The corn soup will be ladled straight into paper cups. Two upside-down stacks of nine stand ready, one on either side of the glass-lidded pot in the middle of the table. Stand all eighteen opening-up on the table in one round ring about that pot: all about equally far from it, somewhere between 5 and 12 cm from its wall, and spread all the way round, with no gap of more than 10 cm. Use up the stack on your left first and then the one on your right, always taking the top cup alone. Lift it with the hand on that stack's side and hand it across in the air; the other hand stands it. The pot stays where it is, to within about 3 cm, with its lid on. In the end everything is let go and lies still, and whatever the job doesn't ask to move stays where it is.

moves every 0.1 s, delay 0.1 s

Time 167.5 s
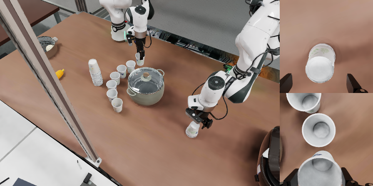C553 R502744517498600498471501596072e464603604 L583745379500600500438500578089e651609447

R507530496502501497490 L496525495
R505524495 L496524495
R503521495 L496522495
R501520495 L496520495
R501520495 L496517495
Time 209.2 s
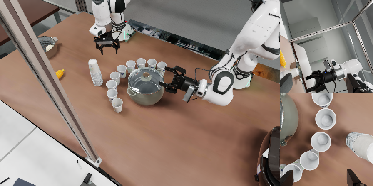C553 R446708486504600498400504503089e449603601 L526677413406483531524406523089e654607451

R428495484503517504500
R439501484504513504500
R456506486504508503500
R469509488504505503500
R481506490503503503500
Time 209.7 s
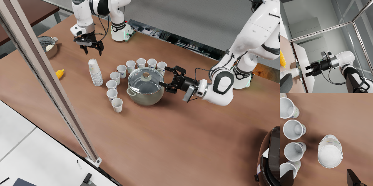C553 R426709483503600498402503518089e449604597 L526677413406483531524406523089e654607451

R488501492502502503500
R491497492
R492494493
R493493494
R493493494
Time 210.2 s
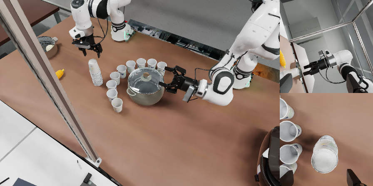C553 R424711482501600499402501519089e450605594 L526677413406483531524406523089e654607451

R493495495
R495497498
R497500500
hold
hold
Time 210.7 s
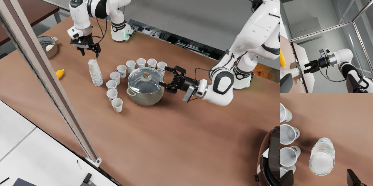C553 R422710481500600500402500520089e451605592 L526677413406483531524406523089e654607451

R502500501
R502499501
R502499501
R502499501
R502499501
R501499501
R501499501
R501499501
R502499501
R502499501
R502499501
R501499501
R501499501
hold
R501506501
R501513500
R501524500
R500535499
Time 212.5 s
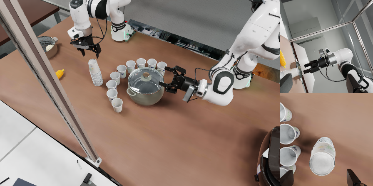C553 R423711481501600501402501520089e451606591 L526677413406483531524406523089e654607451

R498541498
R496543497
R494538496
R494531496
R493522496
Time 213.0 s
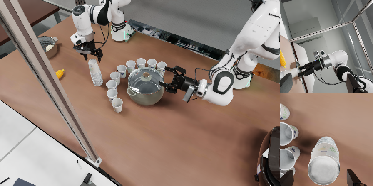C553 R424721482501600501402501522089e453606588 L526677413406483531524406523089e654607451

R494515496
R494511497
R494509497
R494509497
R494509497
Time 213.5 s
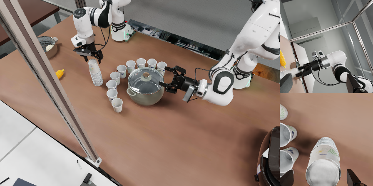C553 R424723481501600501402501521089e454607586 L526677413406483531524406523089e654607451

R495509498
R496508499
R497505500
R498502500
hold
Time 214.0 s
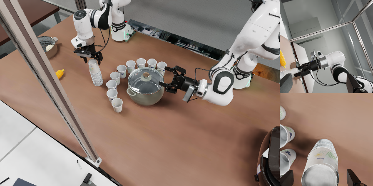C553 R423726481500600500402499520089e455608585 L526677413406483531524406523089e654607451

R500498500
R501498500
R502498500
R502498499
R502498500
R502497500
R501497500
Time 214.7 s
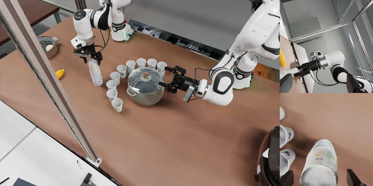C553 R422726481500600500402500520089e455608585 L526677413406483531524406523089e654607451

R501497500
R500497500
R500497500
R500497500
R501498500
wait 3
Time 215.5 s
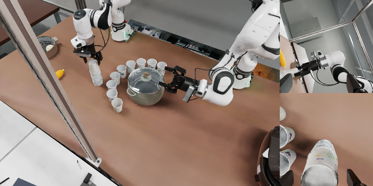C553 R423725480500600500402500520089e454608585 L526677413406483531524406523089e654607451

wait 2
R500500501501500500460 L500500501
R500500501501500500460 L499500501
R500500501501500500460 L498500502
R500500501501500500460 L497500504
R500500501501500500460 L495500505
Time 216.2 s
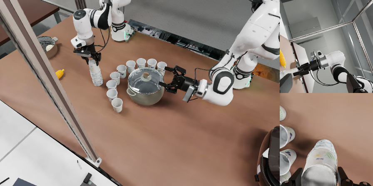C553 R423725480500600500402500520061e454607585 L526677413406483531524406523089e654607451

R499500501501500500460 L493500507
R499490500501500500460 L492500508
R499480500 L491500508
R499456499 L490499508
R498436500 L489499508
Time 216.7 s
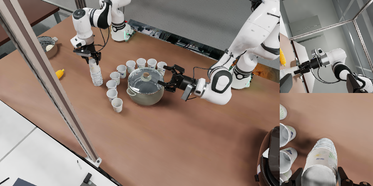C553 R423722480501600501402501519061e454607587 L524678416407484532524406523089e654607451

R511424496 L487498508
R525421492 L486498509
R549435484 L485498509501497501500
R566451477 L484498509501496501500
R576468470499500503490 L484498509501496502500
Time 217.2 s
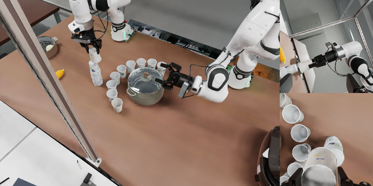C553 R435694477504600500402504520061e452605593 L521678420407485534523405523089e653607452

R579478466499500503490 L484497509500496502500
R566488468493502495490 L485497508500496502500
R552494469487504486490 L486498507500496502500
R537498473482506479490 L486498506499496503500
R527498480479507475490 L487499506499496503500
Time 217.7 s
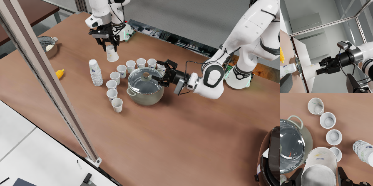C553 R461686466514598489403516520061e454605593 L517678425407485533523405522089e652607453

R525499489478505473490 L487499505499496503500
R526498495477505472490 L487500505500496502500
R527497498477505472490 L487500505500496502500
R528498498477505473490 L487501504499496502500
R529499498478505473490 L487501504499496502500
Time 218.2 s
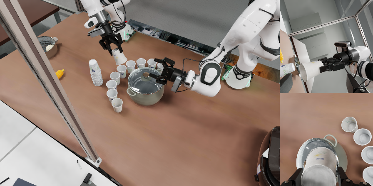C553 R473682458549577458420558515061e449603600 L514677429407486533523405522089e651607454

R529501497478505474490 L488501503499496503500
R528502496479505475490 L488501502500496503500
R525502495479506475490 L489501502500496503500
R524502494479506476490 L489501501500496502500
R522503493480507476490 L490501501499496502500
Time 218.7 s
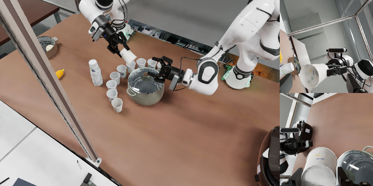C553 R485679454567542439445584498061e447603602 L512677431407485533523405522089e651607454

R521505493482506478490 L490500500499496502500
R518509491484505480490 L491500500499496502500
R517513488487505484490 L491500500500496502500
R518517486490504488490 L491501500500496502500
R518520485494503493490 L492501499500496503500
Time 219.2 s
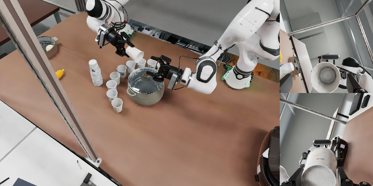C553 R493674451571503429473594478061e450604598 L510677432407486534523405522089e650607455

R517521485497502497490 L492501498499496503500
R510520488 L493501497499496503500
R504517491501502503490 L494501497500496502500
R500515493502502503490 L494500497500496502500
R499513495502502503490 L495500497500496502500
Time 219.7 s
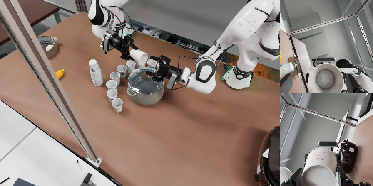C553 R498676448571497429478594474061e456605592 L509677432407485533523405522089e650608454

R499514496502502503490 L496501499499497502500
R499515496502502503490 L497501499
R499515497502502503490 L499501499
R499513497502502503490
R500508498
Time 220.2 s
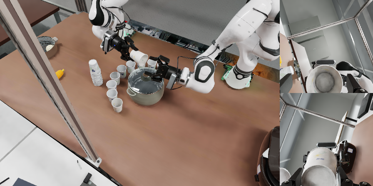C553 R498678447570499428476594475061e457605591 L508678432406484530524406523089e649608454

R499503499
hold
R498497499
R499497500
hold
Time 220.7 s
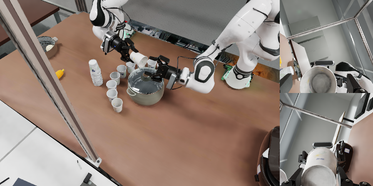C553 R497679447569500428474594476061e458606591 L508678432406484530524406524089e649608454

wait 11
L496501506
L491502512
L486502517
L482503520
L481503519
L481503517
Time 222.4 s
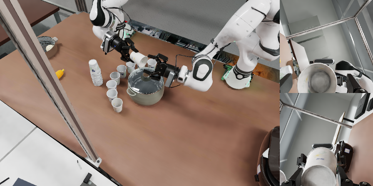C553 R498679447569500428474594476061e458606591 L505677436406483531524406523089e648608455

L485503511
L489504506
L492504502
R500502501 L494504501
L494503501
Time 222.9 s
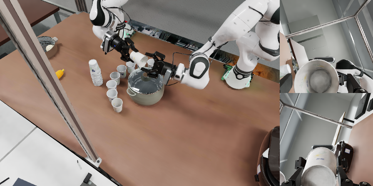C553 R498679447569500428474594476061e458605591 L503677439406484531524406523089e647609455

L494503501
L495503501
L496502502
L498501501
hold
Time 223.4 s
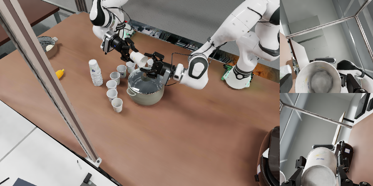C553 R498679447569500428475594476061e458605591 L502678439406484531524406523089e646609455

hold
hold
hold
L501499500500500500460
L501499500500500500460
L501499500500500500460
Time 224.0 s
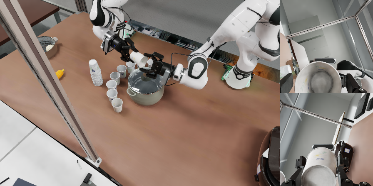C553 R497679447569500428475594476061e458605591 L501679439406484530524406524076e646609455

L501498501500500500460
L501498501500500500460
L501498501500500500460
L501498501
L501498501
L501498501
L501498501
R500500500500500500529 L501498501
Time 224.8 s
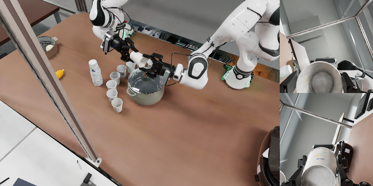C553 R497679447569500428475594476061e458605591 L501679439406484530524406524076e646609455

R500500500500500500529 L501498501
R494500506500500500529 L507498494
R488500513500500500520 L513499487
R472500527502499502507 L510509473495503498490
R459498541503498505500 L505519462490505496490
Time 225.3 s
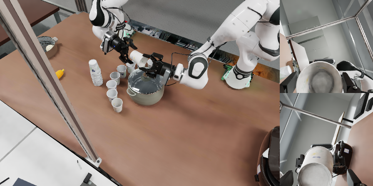C553 R495681449569502428474594477090e454605594 L502678437406484530524406525076e646609454

R449496546509498511500 L497527463482510493490
R445492547513498515500 L486532465477512490490
R448489541516498518500 L478536471474514488490
R452489535516498519500 L473538475472514488490
R455495529517498521500 L472540477472514487490
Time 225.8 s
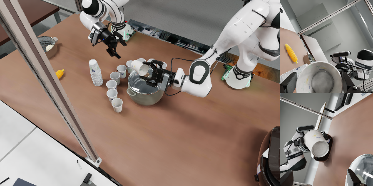C553 R476682463569530434454588491090e440604608 L500684426409504542519415549076e643612449

R455503525518498523500 L472542478472514487490
R454510521519498524500 L473543479472514487490
R453513517520499524500 L474544479471514486490
R452514513520499524500 L475545478471514486490
R451513510520498524500 L475546477471513486490
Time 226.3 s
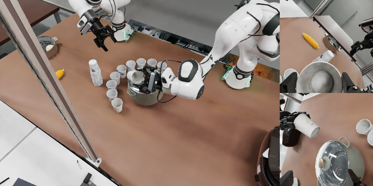C553 R459685474558564449429570507090e436604619 L492694421420533549520436575076e635618446

R449516506521498525500 L476547477471513486490
R448520503521498525500 L477549477471513486490
R448526499522499526500 L478550477470512486490
R448530496523498527500 L479551476470512486490
R450534494523498528500 L481552477470512486490
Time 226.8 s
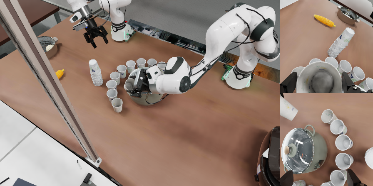C553 R441691481536588470411542517090e441603615 L484704416433561543526465590076e626626446

R452535493523498528500 L483552477470512486490
R457538491521499526500 L485552477471511486490
R461540491519499523500 L488552478473509487490
R468541490515500519500 L490552479477507488490
R473541491512500515500 L493553480481506490490
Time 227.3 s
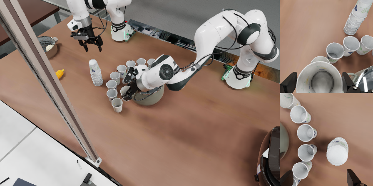C553 R428704483510599494402511519090e447603601 L479717413447580528537492593076e617634449

R480533491508501510500 L497549481486504492490
R486526490504501507500 L500544482490502493490
R489514489501501506500 L503534483493501494490
R491505488500501505500 L505526484495501494490
R492501489500501504500 L505520485495501495490
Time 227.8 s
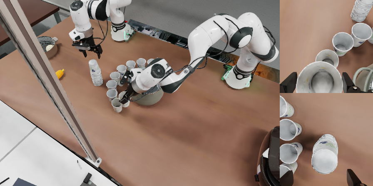C553 R424714483503600501402503519090e450605592 L476726412450584522539499592076e612639450

R493499490499501503500 L506518486496501495490
R493499490499501503500 L506518487496501495490
R493499490499501503500 L507519487496500495490
R494500491500501503500 L506517490497500495490
R496501492 L503512494499500496490
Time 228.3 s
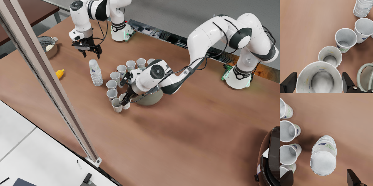C553 R423714482502600500402502519090e451605592 L478729409452586520540501592076e611640449

R497502495 L501506498
R498502497
L500498501
L501497501
R501499502 L501498501
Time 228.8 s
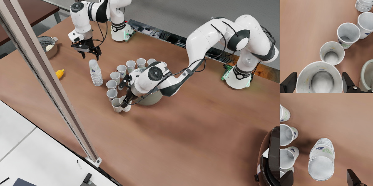C553 R422715480500600501402500519090e451606589 L477730408454587520540501592076e610642449

R501498502 L502499501
R501498502 L502500501
R501498502 L502500501
R501499502 L502500501
R501499502 L502500501
R501499503 L502500501
R501499503 L502500501
R501499502 L502500501
R501499503 L502500501
R501499503 L502500501
R502499502 L502500501
R502499502 L502499501
R502499502
R502500502
R502500501 L501498500
hold
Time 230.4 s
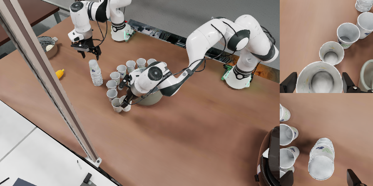C553 R422714480500600501402500520090e451606590 L478731408454587520540500592076e610642449

R501501501
R501501501
R501503501 L500508500
R501505501 L500517500
R501509501 L499531500
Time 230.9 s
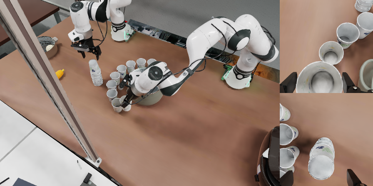C553 R422714481500600501402500520090e451606590 L479731408455587520540500592076e610642449

R501513501 L496542499
R500516500 L493547498
R500519498 L491549497499501503490
R500519496 L490542496499501504490
R500520494 L490535496500501504490
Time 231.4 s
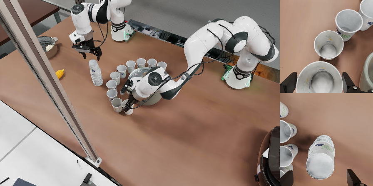C553 R423719483500600502402500520090e451606590 L480746409457588519540500592076e609646448

R499520493 L489525496500500504490
R499520491 L489518496500500504490
R499520490 L488515496500500504490
R499519489 L488514496501501504490
R499518489 L488515496501501504490
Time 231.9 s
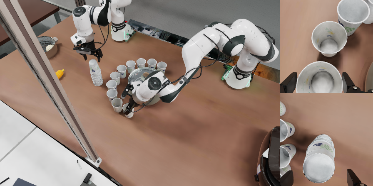C553 R423723484500600502402499520090e452606589 L481752409457589518539500592076e607649448

R500516489 L488516496501501505490
R500513489 L487513495501501505490
R500511489 L486509495501500505490
R500509489 L486506495501500505490
R500508489 L486504495501500505490
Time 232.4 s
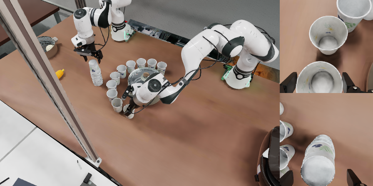C553 R423725484500600502402500520090e452607587 L481756409458589519540500592076e607651447

R499508491 L486503496501500505490
R498505493 L486504496501500505490
R498502495 L487503496501500504490
R498499496 L489502496500500503490
R498496497 L492502497
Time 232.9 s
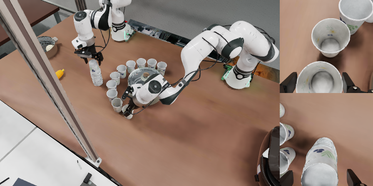C553 R423728482500600501402500519090e453607585 L479756408455587519540500592076e606652446

R498496498 L496502499
R499497500 L499502501
R500499502 L501502501
R501500503 L502502501
R501500503 L502502501
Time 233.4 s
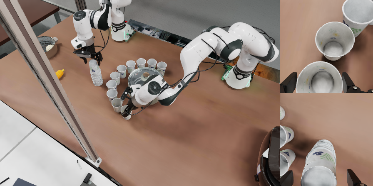C553 R422727481500600500402500519090e453608585 L477756408454586519539501592076e606654446

R501500503 L502502501
L502502501
L502502501
L502502501
L502502501
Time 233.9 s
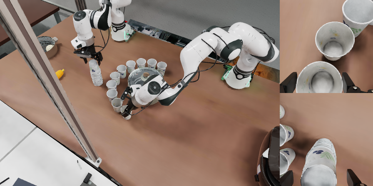C553 R423727481500600501402500519090e453608585 L477756408454586519540501592076e606654446

L502502501
R500499500500500500460 L502502501500500500514
R500499500500500500460 L502502501500500500513
R500499500500500500460 L502502501500500500513
R500499500500500500460 L502500501500500500507
R500499500500500500460 L500486501
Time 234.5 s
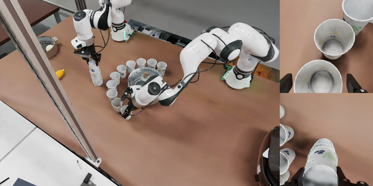C553 R423727481500600501402500519056e453608585 L478759408454587519540501592089e606654446

R500500500500500500460 L500473501
R500490500500500500460 L502449502
R500480500 L505430503
R500456500 L516414508
R500434501 L529407512501500497500
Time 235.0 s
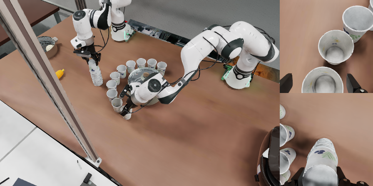C553 R423724481501600501402501519056e452607587 L475745408450585519540503591089e609648447

R512422498497500497490 L542412515507497497500
R524418494494501494490 L550420517512495497500
R536435489489502487490 L550438517520492499500
R545453485485503480490 L546451517527489502500
R549471484483504475490 L540462516531488503500
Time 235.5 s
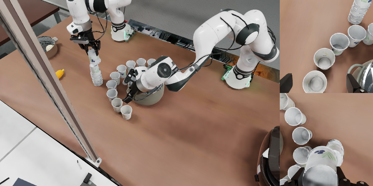C553 R432697476513599493403515519056e450605595 L484717413446579529535490593089e619631448

R547481483481503473490 L536467516532489505500
R546487483480503473490 L532466517532490506500
R546489485480503473490 L531464518531490506500
R547488486480503473490 L531461519531490506500
R548487487480503473490 L531460520531490507500
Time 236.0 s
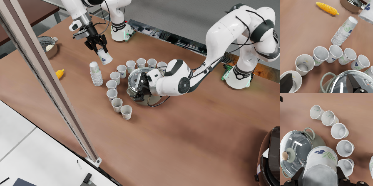C553 R451690466547583470416553512056e448604599 L492708416434558548522455586089e629624444

R547488487480503473490 L532459521531490507500
R546489488480504473490 L533460521531490507500
R545491488481504473490 L534461521531490507500
R544493487482504473490 L534461521531490508500
R543496486483504473490 L533461522530490508500
